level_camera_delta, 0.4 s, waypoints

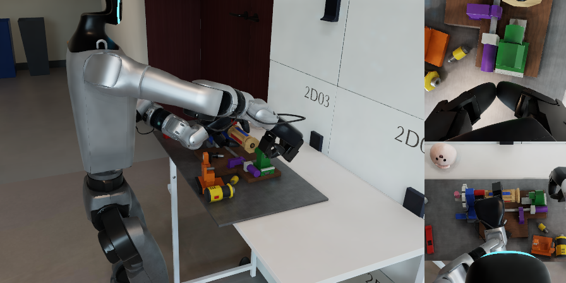R 149 437 895, -30 94 14, 83 18 53, 0, tips -13 84 122, -12 91 121, -50 44 59. L 88 446 1050, 76 64 9, 59 -75 28, 35, tips 10 62 124, 12 106 131, 46 41 54. Camera 514, 0 40 92, 100 -1 0

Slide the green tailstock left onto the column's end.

R506516506505502501500m500500500 L500500500500500500465t500500500i500500500m500500500
